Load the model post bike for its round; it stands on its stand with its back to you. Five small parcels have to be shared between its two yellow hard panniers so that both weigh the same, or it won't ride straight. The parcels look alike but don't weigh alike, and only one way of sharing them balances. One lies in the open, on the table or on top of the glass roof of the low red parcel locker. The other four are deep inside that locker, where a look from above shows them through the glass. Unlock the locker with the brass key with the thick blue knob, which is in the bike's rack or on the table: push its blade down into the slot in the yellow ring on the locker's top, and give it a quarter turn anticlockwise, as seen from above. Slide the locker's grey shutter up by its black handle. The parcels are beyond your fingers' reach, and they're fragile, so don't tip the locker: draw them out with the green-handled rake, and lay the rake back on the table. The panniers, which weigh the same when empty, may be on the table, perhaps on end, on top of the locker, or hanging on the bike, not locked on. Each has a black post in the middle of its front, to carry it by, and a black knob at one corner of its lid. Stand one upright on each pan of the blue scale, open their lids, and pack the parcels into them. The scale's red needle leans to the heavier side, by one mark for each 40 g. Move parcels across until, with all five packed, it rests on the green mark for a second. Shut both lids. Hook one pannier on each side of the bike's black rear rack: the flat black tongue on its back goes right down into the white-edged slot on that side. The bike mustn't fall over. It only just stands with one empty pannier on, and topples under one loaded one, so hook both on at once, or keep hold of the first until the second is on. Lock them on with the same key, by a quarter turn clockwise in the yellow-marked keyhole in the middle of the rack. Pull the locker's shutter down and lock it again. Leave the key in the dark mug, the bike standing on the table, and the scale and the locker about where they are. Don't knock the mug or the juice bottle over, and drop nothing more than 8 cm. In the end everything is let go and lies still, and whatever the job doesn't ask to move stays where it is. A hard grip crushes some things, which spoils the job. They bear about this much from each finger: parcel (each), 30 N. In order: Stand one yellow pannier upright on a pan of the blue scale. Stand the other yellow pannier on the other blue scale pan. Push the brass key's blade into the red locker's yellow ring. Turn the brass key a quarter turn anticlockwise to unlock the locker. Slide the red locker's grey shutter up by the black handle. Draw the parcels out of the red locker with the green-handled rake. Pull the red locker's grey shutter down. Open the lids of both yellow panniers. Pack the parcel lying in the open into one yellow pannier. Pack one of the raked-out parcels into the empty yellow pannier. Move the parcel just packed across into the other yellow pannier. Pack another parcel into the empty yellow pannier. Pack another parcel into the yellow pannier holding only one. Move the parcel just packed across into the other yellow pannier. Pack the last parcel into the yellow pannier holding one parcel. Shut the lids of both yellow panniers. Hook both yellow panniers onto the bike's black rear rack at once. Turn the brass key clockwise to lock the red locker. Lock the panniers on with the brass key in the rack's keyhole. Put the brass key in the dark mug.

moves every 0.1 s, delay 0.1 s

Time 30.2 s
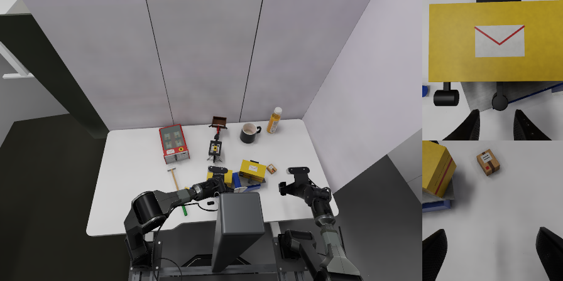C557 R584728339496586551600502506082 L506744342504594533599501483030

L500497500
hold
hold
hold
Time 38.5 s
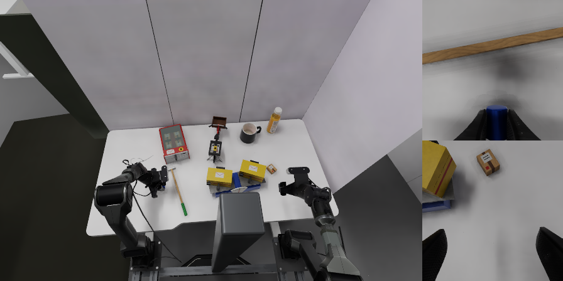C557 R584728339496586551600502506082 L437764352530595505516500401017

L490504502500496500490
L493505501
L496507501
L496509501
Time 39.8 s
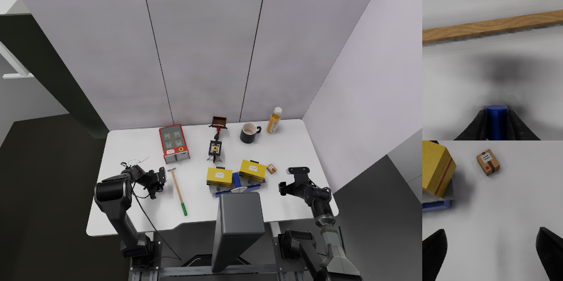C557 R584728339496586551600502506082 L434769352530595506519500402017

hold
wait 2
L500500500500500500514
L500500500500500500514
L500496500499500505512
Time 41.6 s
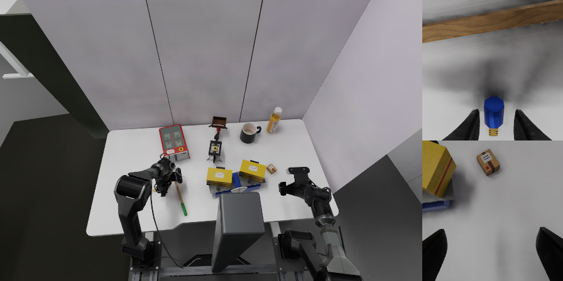C557 R584728339496586551600502506082 L434766351464593491519498402030

L499493504498500525500
L499493504499500521500
L499493504499500517500
L500494504501500510500
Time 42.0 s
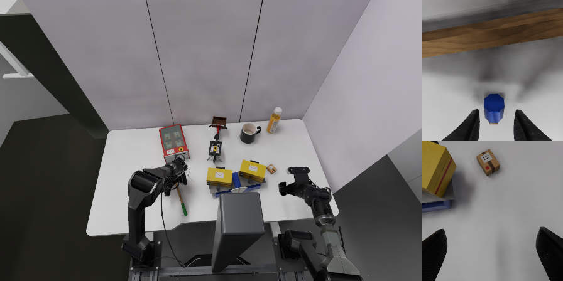C557 R584728339496586551600502506082 L434765351444582487520498402030

L500495504501500505500
L501495504502500503500
L502495504
L501496504
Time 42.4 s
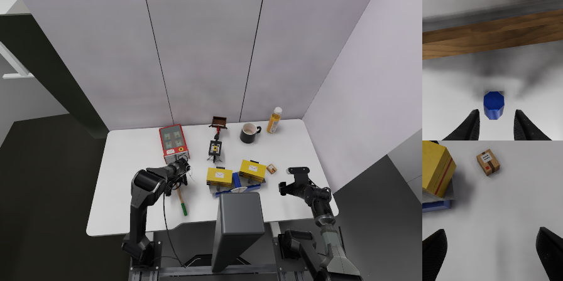C557 R584728339496586551600502506082 L434765351442580486520498402030

L502496505
L501497504
L501498502
hold
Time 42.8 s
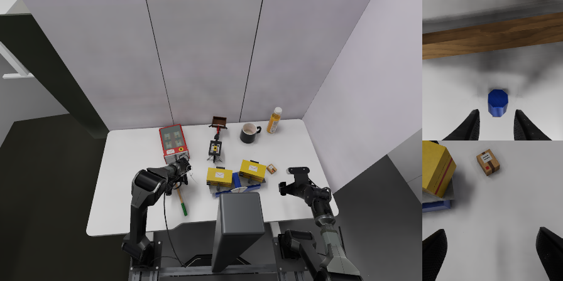C557 R584728339496586551600502506082 L434764352440579488520500402030

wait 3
L498505500
L496509499
L495513499
L495515498500501499500
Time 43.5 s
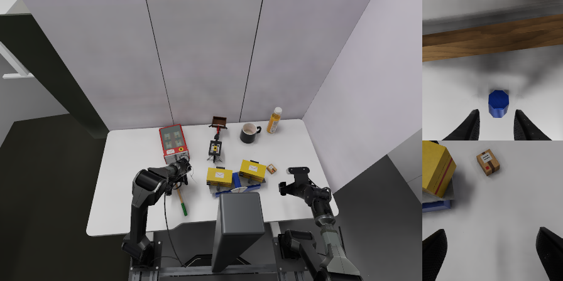C557 R584728339496586551600502506082 L434765352440579488520500402030

L495512498
L496508498
L497505498
L497504498
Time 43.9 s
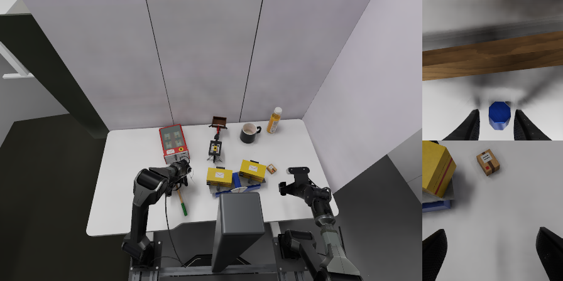C557 R584728339496586551600502506082 L433768352440579489518500402030

L497503497
L497503498
L498501499500500500470
L500500500500500500470
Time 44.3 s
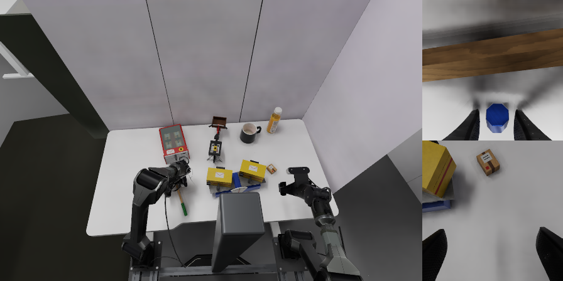C557 R584728339496586551600502506082 L432768351440579489519500402017

L500500500500500500483
L500500500500500500484
L500500500500500500484
L500488500500500499490
L501477500501501498490
L505471508503501491490
L509468514503500485490
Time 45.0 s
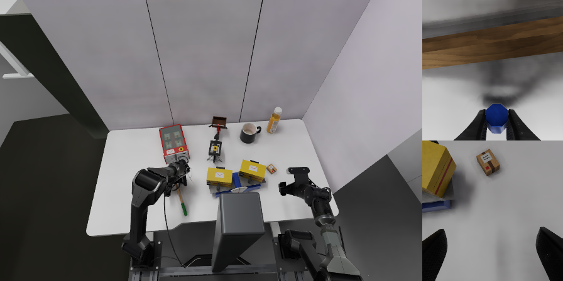C557 R584728339496586551600502506082 L433765353442581491517501402017

L513472519503499479490
L517475525505499476490
L520476528506500475490
L521476530507500474490
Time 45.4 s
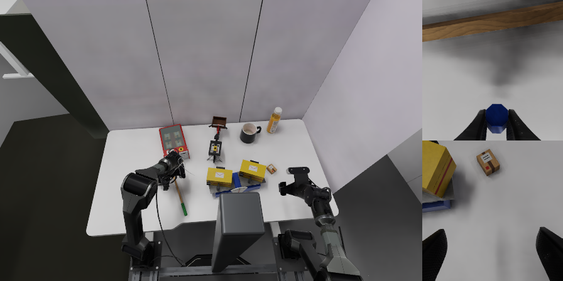C557 R584728339496586551600502506082 L436758358461592492520500402017

L521475530507501474490
L521475530507501474490
L522474531508501474490
L522473531508500474490
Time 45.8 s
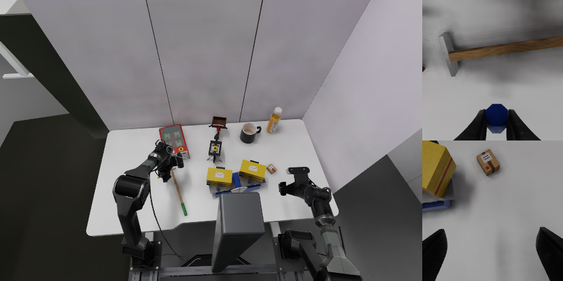C557 R584728339496586551600502506082 L440753366487599496522499402017

L522472531508500474490
L522471532509500475490
L521471532509501475490
L521472531508501475490
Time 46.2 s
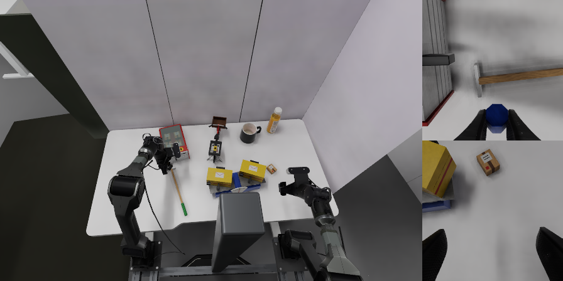C557 R584728339496586551600502506082 L445746375513599503524500403017

L521473530508500474490
L521475529507500474490
L521477527506501474490
L521477527506501475490
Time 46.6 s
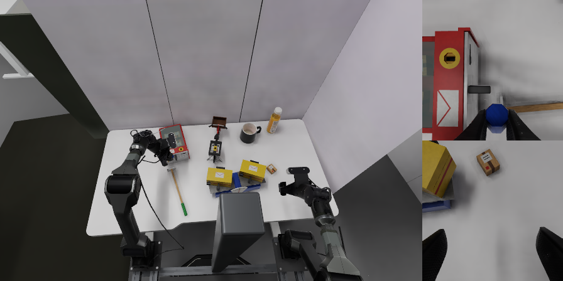C557 R584728339496586551600502506082 L450740384539591512526501403017

L521480526506501475490
L519484525506501476490
L515487519505501482490
L513490516505501485490
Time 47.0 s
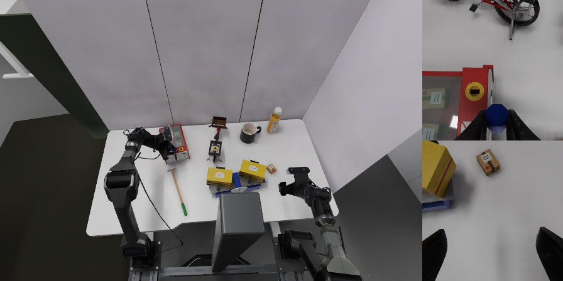C557 R584728339496586551600502506082 L455738392559579517527500404017

L512491514504501486490
L511492514504501487490
L510493512504501488490
L509492510504501491490
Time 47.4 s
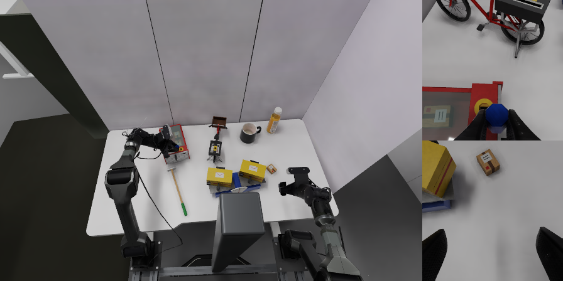C557 R584728339496586551600502506082 L457739395567571519528499404017

L508492510504501491490
L508492510504501491490
L508492510504501491490
L507492508503501493490
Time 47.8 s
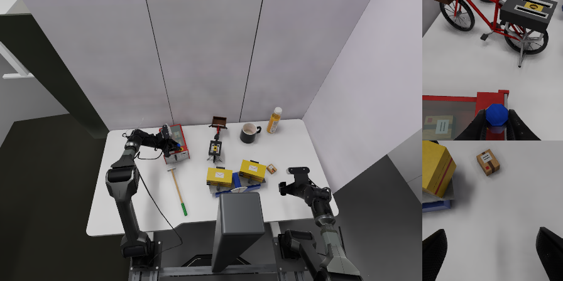C557 R584728339496586551600502506082 L458740398572566521529499404017

L505491505503502495490
L504490504503502496490
L503489503503501497490
L503489503503501497490
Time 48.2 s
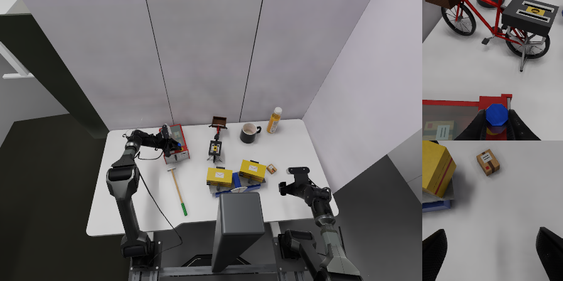C557 R584728339496586551600502506082 L459740398574564521528499404017

L503490503502501498490
L503491502
L502494501
L501497500
